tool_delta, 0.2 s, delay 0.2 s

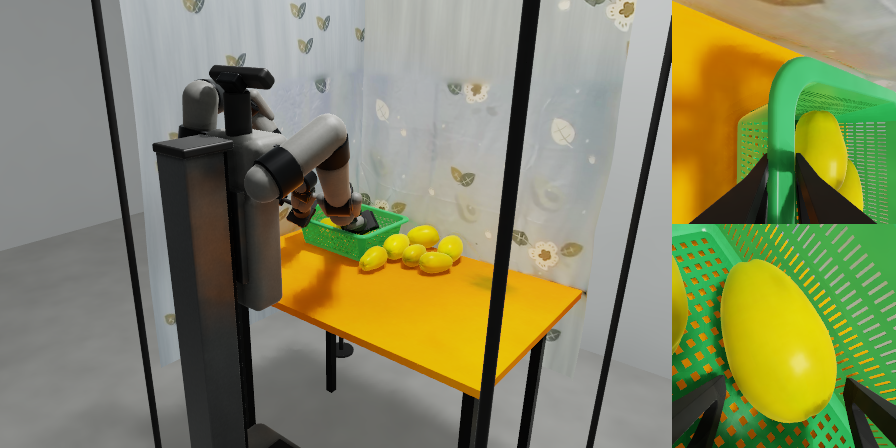R 90 680 1786, 16 61 78, 91 -39 12, 74. L -107 616 1736, 3 62 79, 48 -70 53, 16. Camera 720, 0 34 94, 100 0 0

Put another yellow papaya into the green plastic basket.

R504504479501501499501 L500500500500500500494
